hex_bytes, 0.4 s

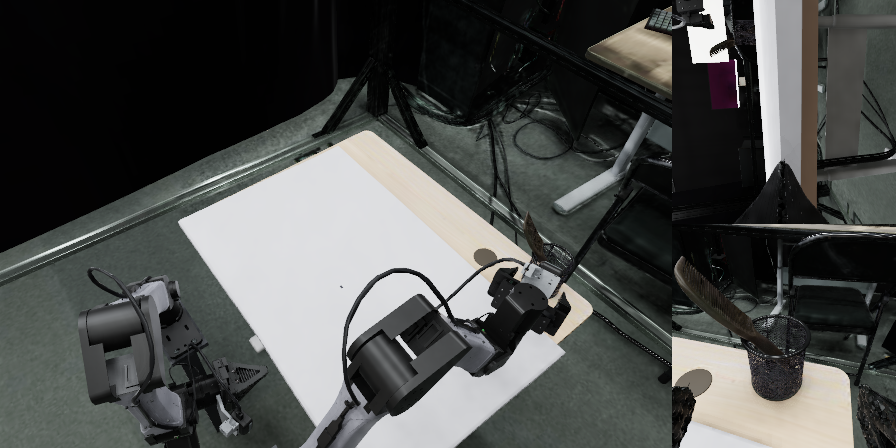R 391 801 543, 61 25 75, 78 0 -63, 93. L -148 934 427, 89 16 43, -15 99 -5, 0. Camera 953, 0 75 66, 100 0 0

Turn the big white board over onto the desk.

8008008008008008000047E87F2818800800800FFF
